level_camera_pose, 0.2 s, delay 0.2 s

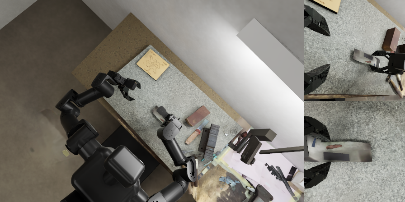R 116 1383 84, -13 99 11, 72 2 69, 57. L -85 1277 258, 51 82 -27, -47 0 -88, 78. Camera 1407, 1 99 16, 100 -1 0
R529846271487599511572502569057 L479819315551582473453500412078

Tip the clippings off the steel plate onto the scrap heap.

R537839264487598512575501566040
